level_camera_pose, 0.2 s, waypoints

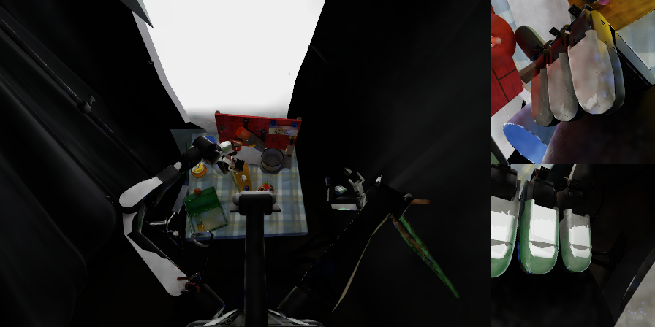R 346 931 436, 6 37 93, 72 -66 21, 60, tips 47 121 71, 59 41 84, 27 85 -5, 45 78 -12, 57 81 -32. L -52 950 575, 36 26 90, -19 96 -20, 39, tips 36 -105 74, 40 -44 81, 18 -76 6, 34 -76 -8, 48 -75 -21. Camera 1076, -1 88 47, 100 1 0
R586733359506537593572434521060t500500500i500500500m500500500r500500500l500500500 L487738394536526590481596480039t500500500i500500500m500500500r500500500l500500500

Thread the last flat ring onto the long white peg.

R586733359506537593572434521063t500499500i500501500 L487738396536526590481596480000
